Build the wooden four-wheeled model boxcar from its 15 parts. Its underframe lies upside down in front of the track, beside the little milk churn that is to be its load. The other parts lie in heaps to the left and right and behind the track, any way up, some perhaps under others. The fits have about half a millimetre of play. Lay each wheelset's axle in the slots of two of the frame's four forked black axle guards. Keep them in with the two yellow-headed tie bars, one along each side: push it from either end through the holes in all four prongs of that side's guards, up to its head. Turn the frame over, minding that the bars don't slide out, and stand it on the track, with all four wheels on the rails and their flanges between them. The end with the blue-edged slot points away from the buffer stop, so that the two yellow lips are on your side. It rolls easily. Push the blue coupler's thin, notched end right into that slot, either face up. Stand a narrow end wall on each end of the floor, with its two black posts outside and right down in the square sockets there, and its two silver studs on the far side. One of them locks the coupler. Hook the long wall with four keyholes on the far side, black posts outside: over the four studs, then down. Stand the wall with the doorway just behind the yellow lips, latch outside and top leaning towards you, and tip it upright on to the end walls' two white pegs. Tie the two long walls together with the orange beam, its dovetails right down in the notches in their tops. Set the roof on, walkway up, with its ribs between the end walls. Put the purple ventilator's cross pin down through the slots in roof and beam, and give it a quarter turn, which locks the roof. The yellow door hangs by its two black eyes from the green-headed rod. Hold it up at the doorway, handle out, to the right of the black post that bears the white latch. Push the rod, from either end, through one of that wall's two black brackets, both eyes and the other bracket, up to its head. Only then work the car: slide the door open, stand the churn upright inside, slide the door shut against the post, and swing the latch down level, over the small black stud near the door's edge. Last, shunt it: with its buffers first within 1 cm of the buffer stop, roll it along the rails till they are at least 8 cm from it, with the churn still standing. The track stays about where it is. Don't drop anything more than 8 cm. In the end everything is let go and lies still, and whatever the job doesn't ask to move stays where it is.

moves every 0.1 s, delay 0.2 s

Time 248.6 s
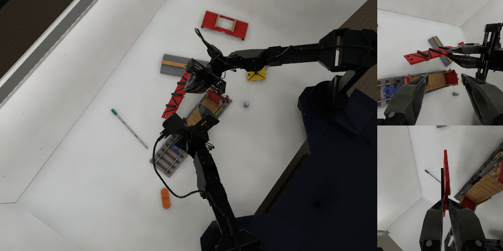C578 R494774338439577482578553467004 L501766318488561578568448551068

R498508500490504491497 L520526484492504515500
R499510498488506489497 L520528482490504518500
R500511498487507486497 L523530481489505520500
R501512498487507485497 L522531482489505521500
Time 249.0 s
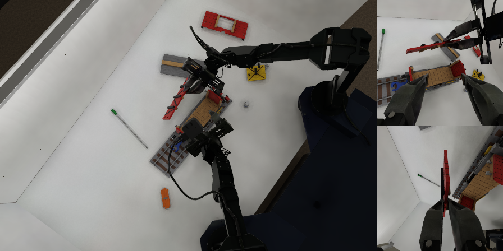C578 R493779338448582475581538455004 L508772313479562575579465551068

R500506499492504491497 L513525485491504514500
R502505497492504490497 L510522487491504515500
R503504496491505488497 L508521487490503517500
R502503496492504490497 L508520488492503515500
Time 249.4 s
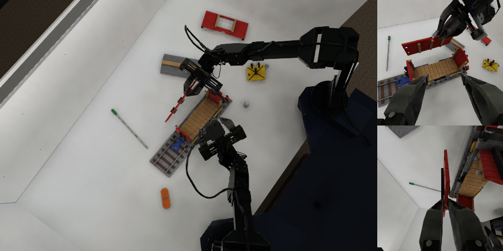C578 R494783338460586468581517444005 L515778310469562572587488548068

R503503496495502494497 L506517490493502512500
R504502495497502497497 L502515490493502510500
R505501494497502497497 L502514491493502510500
R507503494497501497497 L503513492494502509500
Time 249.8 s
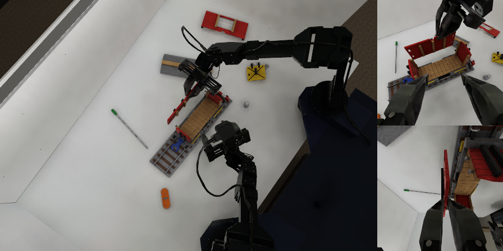C578 R495785337468587464580505441005 L517780308462561569588502547068

R508504492497501497497 L503513492495501509500
R508505492497501497497 L502512493495501508500
R506502494498501498497 L502512493493502514500
R504501494 L502511493492501520500
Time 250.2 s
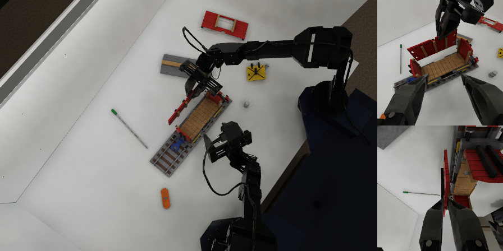C578 R497787336469588463579502439005 L518782307457559568588512546068

R503500495 L502509495493501516500
R503499494 L502507497496501508500
R503499494 L499507497497500503500
R502499495 L499507497498500502500
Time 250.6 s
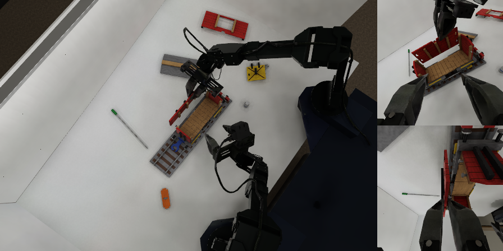C578 R497787336470588463579501439005 L519782306448556565585528544068

R501498496 L499508496497500502500
R501498497 L499507497497500502500
R501498498 L499506497
R500497499 L500503498
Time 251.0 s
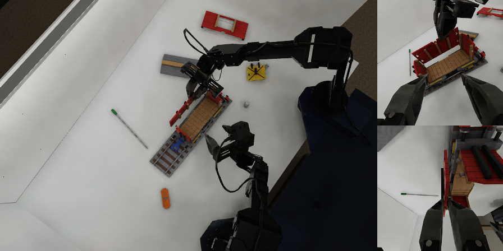C578 R498787335470588462579500439005 L519783306448556564585529544068

R500498499 L500502498
L500502499
hold
hold
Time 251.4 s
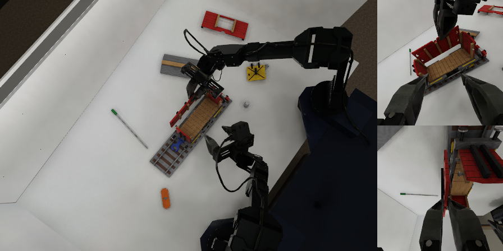C578 R498787335470588462579500439005 L519784306447556564585530544068

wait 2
R502499498
R504499496
R505499495499500499497
R505500495
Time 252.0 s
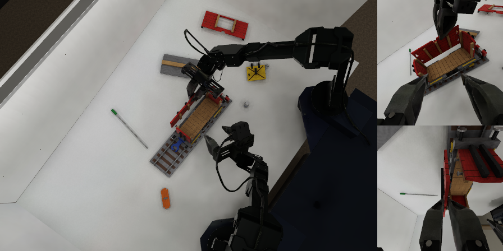C578 R499787334471588462579500439005 L519784306447556564585531543069

R504500496
R503500498
hold
hold
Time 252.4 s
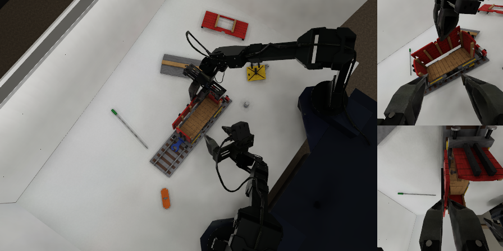C578 R500786333471587461579499439005 L518784306447556564585531543069

hold
hold
R499501501
R499502501
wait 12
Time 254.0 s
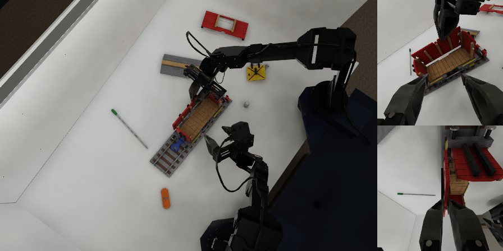C578 R500787333471587461579499439005 L518784306447556564585531543069

hold
R501499499
R501499499
R502499498
R502499499
R503500499
R503500498
R502499499
R501499499
R502499498
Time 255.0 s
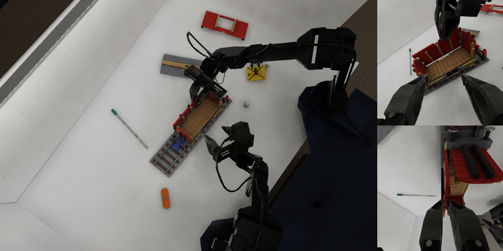C578 R501788333471588461579498438005 L518784306447556564585531543069

R501499498
R502498498
R502497498
R502497498
R502497498
R502497498
R502497498
R501497498
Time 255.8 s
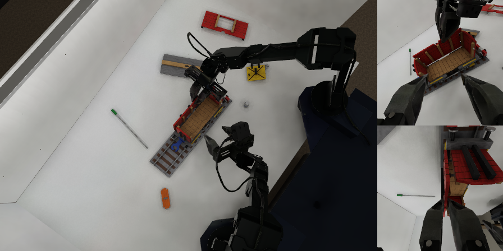C578 R501788333471588461579498438005 L518784306447556564585531543069

R500498498
R500498498
R500499498
hold
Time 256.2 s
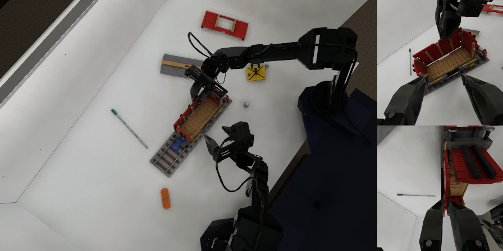C578 R501787332471588461579499438005 L518784306447556564585531543069

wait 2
R500499499
R501499498
R502500497
R502500497
R502501498
R502502497
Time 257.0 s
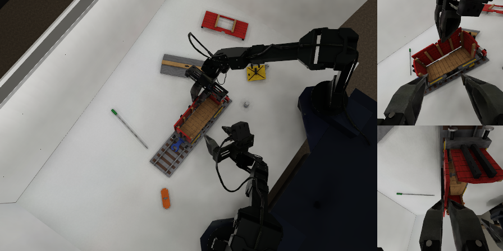C578 R501787332471587461579499439005 L518784306447556564585531543069

R502502498
R503503499500500500497
R502503499499500501497
R502504500
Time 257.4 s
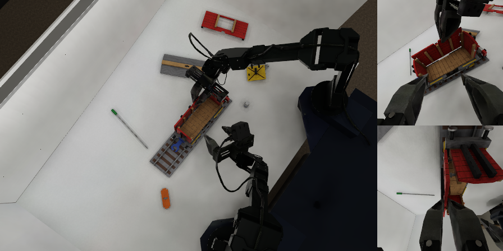C578 R502787332470587462579500439004 L518784306447556564585531543069

R503504501
R503504503
R505504505
R506504506
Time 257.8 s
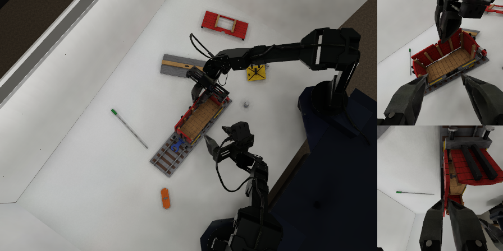C578 R502787331469587461579501439004 L519784306447556564585531543069

R505504506
R504504506
R503504504
R502506503
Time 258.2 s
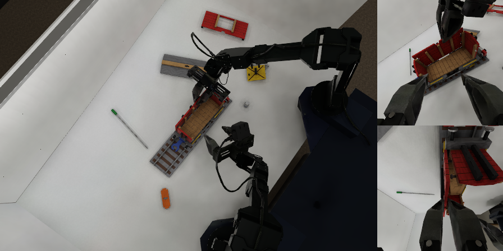C578 R503787332469586461579501439004 L519784306447556564585531543069

R502506503
R502507502500501498497
R502508502
R501509501501501497497
R501508501
R501508501
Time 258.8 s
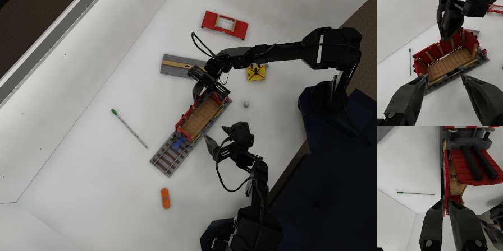C578 R503787332468587461579501438005 L519784306447556564585531543069

R502508499
R502508500
R502507500
R502507500
R501507500
R502506499
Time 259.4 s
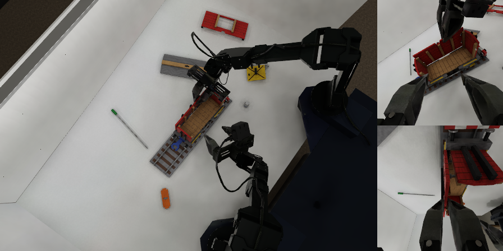C578 R503787333469587462579502438004 L519784306447556564585531543069

R502506499
R502505499
R501502499
R500500498
R499498498
R500499497
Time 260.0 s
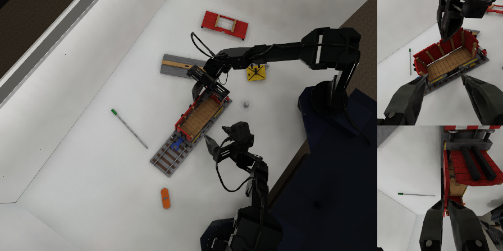C578 R502787333469587462578501438004 L519784306447556564585531543069

R499499497499501499497
R499499496
R500500497
R501500496
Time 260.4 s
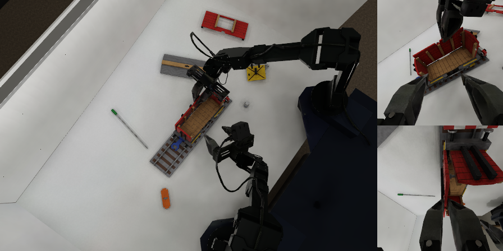C578 R502787332470588462578500438004 L519784306447556564585531543069

R501500496
R501501497499500500497
R502502498498500501497
R502502499
R503503501
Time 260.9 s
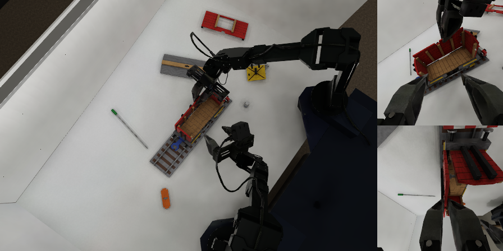C578 R502787332470587462578500438004 L519784306447556564585531543069

R504502503
R505502504
R505502504
R504502504
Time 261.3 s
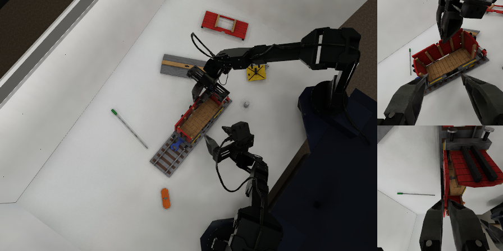C578 R502787332469587461578500438004 L519784306447556564585531543069

R503502503
R503503502
R502503502501500499497
R502504502
R502505501
R502505500
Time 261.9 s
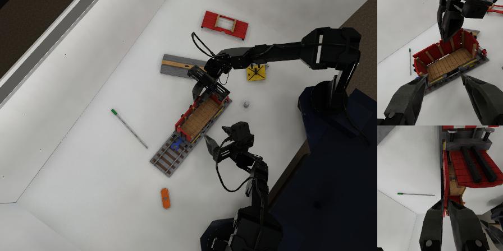C578 R503788332469587461578501438004 L519784306447556564585531543069

R502506500
R502505500
R502505500
R502505500
R503506500
R502505500
R502505500
R503504500
R503504500
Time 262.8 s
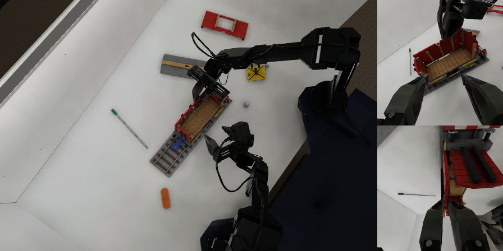C578 R502788333468587462578501437004 L519784306447556564585531543069

R502503500
R501500499500500498497
R499498498
R498497497
R498497496501500498497
R498496496501500497497
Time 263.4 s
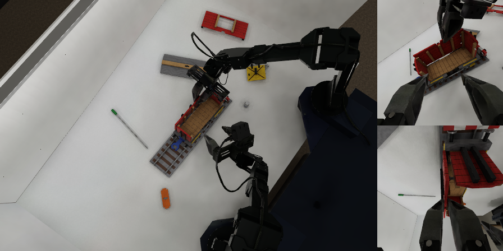C578 R502788333470587462578500437005 L519784306447556564585531543069

R499496496
R500498496
R500499497
R501499496
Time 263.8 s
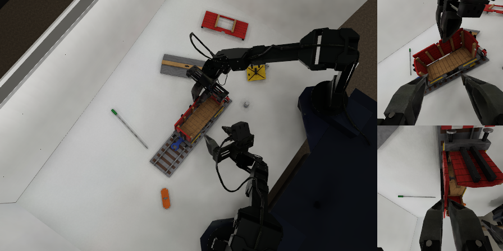C578 R502787332471589463577498436005 L519784306447556564585531543069

R500500497499500501497
R501500498
R502500499
R502500500498500501497
R503500501
R505500503
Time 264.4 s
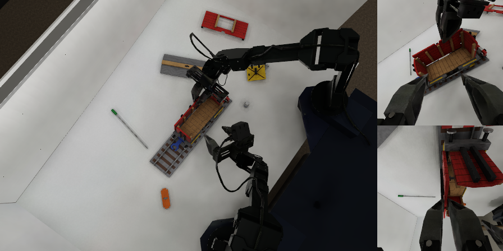C578 R502788332471588463577499436005 L519784306447556564585531543069

R504500503
R504501503500500499497
R503501501
R502501501
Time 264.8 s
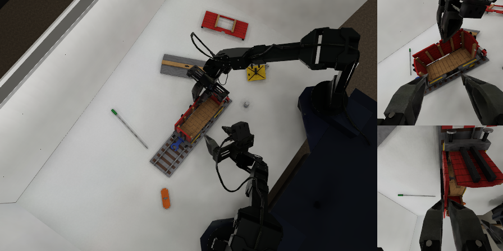C578 R502788332470587462577499437005 L519784306447556564585531543069

R501502500
R502503500501500498497
R502504499
R502504499
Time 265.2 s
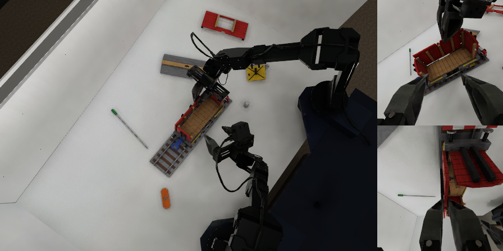C578 R503788333470588463577499437005 L519784306447556564585531543069

R501504498
R502504498
R502504498
R502504498
R502503498
R502504498
R502503498
R502504498
R500501499
R499499501500500500497
hold
R499499502
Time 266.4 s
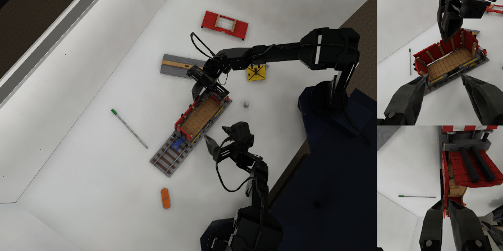C578 R502788333470588463577499436005 L519784306447556564585531543069

R499498502
R498498502
R498499502
R498499503
R497498503499499500497
R497499503
R497498504500498500497
R497498504
R497498504500498500497
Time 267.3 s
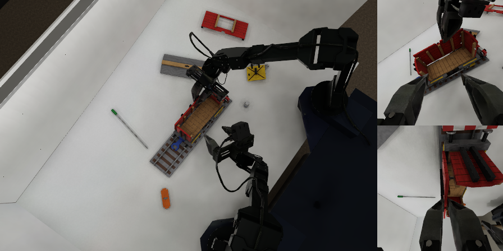C578 R502788333472588462578498437005 L519784306447556564585531543069

R497498505
R496497505
R497498505
R497498504
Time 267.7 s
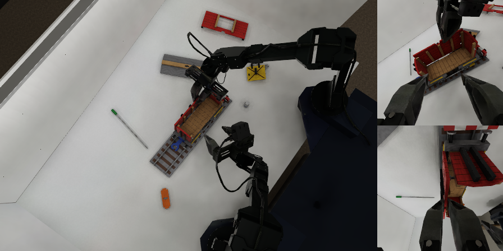C578 R502788333473588461579497438005 L519784306447556564585531543069

R497497504
R497497504
R497498503
R498498503
R498497502
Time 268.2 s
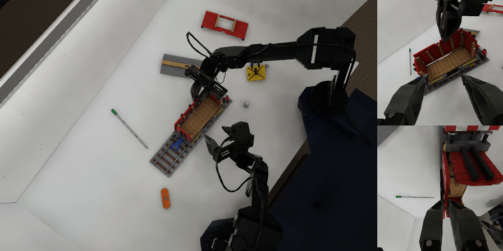C578 R502788333474588461579497439005 L519784306447556564585531543069

R498498501
R499498500
R499498499
hold
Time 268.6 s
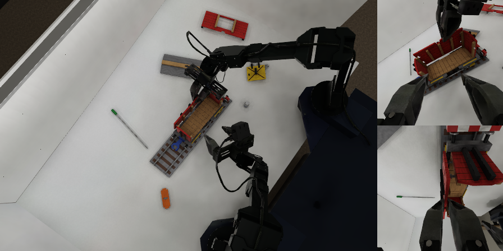C578 R501788334473588461579497439005 L519784306447556564585531543069

R500499499500499499497
R499498499
R499497499501500498497
R499498499501501497497
R500499498501501497497
R499499496501500497497
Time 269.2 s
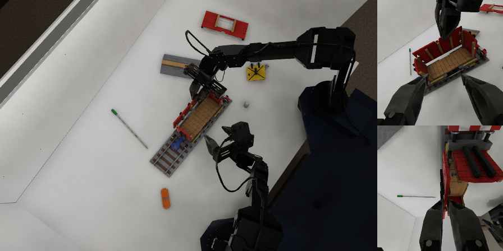C578 R501787334474589462579497438005 L519784306447556564585531543069

R500500496
R500501496
R501502497
R501502497
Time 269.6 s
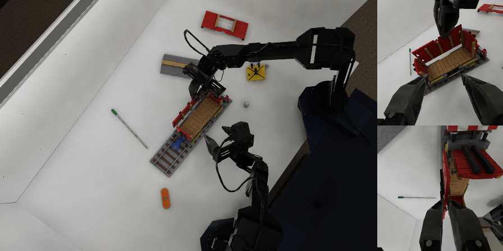C578 R501786334476590463578496438005 L519784306447556564585531543069

R501502497
R501501497
R500501498
hold
hold
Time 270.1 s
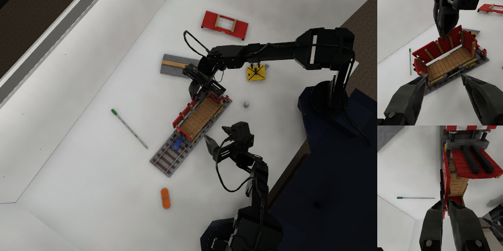C578 R501786333477590463579495438004 L519784306447556564585531543069

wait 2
R501501500
R501502499
R501502499501499500497
R502502499
R502502499
R502502499
R502502500
R502502500
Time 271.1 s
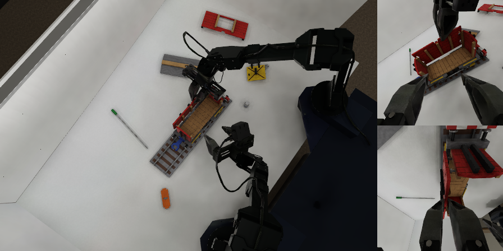C578 R501787333477590464579496439005 L519784306447556564585531543069

R502502500
R503502499
R502501499
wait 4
R501499500
R501499499
R502499499
R502499499
R502498498
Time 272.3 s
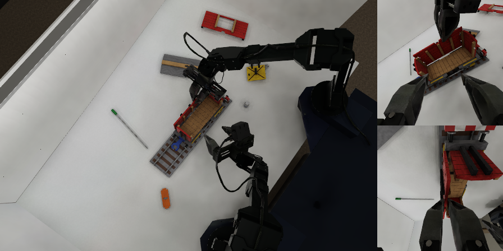C578 R501787333477590464579495439005 L519784306447556564585531543069

R502499498
R501498498
R501498498
R501499498
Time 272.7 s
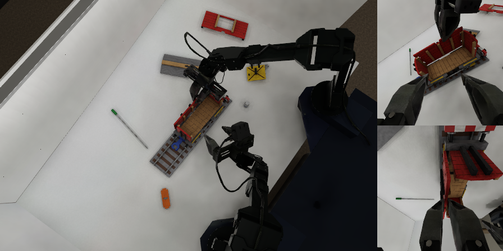C578 R502787333477590464579496439005 L519784306447556564585531543069

R501498498
R500498498
hold
hold
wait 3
